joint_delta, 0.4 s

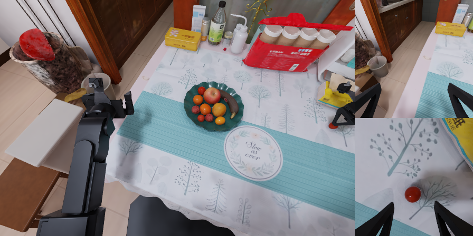R joints -54 60 84 -37 -74 38 51, 504 -601 50, 0 0 -100, 32 -95 0, 58. L joints -4 -6 1 106 6 0 -32, 559 235 140, 94 0 -34, 0 -100 0, 99. Torso joints 49. Base. Camera 217 23 568, 50 0 -87, 0 -100 0

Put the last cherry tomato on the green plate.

R519450509587516532458477 L500500500500500500500499 B500500500
